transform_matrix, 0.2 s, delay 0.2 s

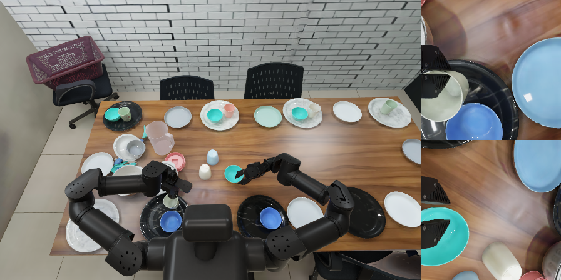R 416 -177 81, 1 51 -86, 89 38 24, 24. L 320 175 116, -1 0 -100, -88 48 1, 5. Camera -89 -24 1273, 55 0 -84, -1 -100 -1
right matrix: -0.449 0.893 0.010 0.416 0.770 0.381 0.512 -0.177 0.453 0.238 -0.859 0.081; gripper: 0.024
left matrix: -0.482 -0.876 -0.013 0.320 -0.876 0.482 0.001 0.175 0.005 0.012 -1.000 0.116; gripper: 0.005

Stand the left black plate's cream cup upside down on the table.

right matrix: -0.453 0.891 0.015 0.418 0.768 0.382 0.514 -0.177 0.452 0.245 -0.858 0.107
left matrix: -0.481 -0.877 -0.016 0.319 -0.877 0.481 0.003 0.176 0.005 0.016 -1.000 0.140; gripper: 0.000
